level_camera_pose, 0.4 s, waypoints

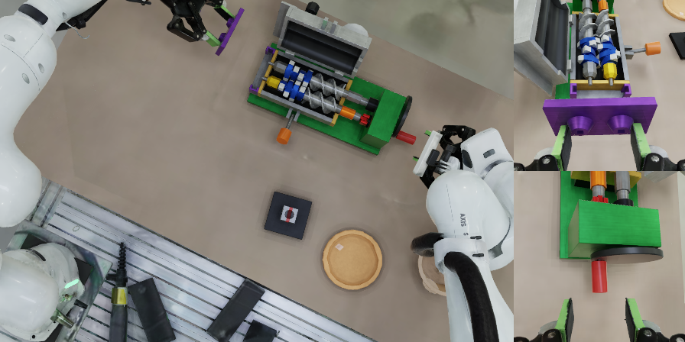R 334 1196 182, -35 83 44, 37 -31 88, 49. L -65 1160 409, 66 62 -42, -42 -15 -89, 57. Camera 1325, 0 99 11, 100 0 0
R583799295465583544537469588049 L484790352566562458458485411057

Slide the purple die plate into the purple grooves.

R583799295465583544537469588048 L497801344580546463459497409017
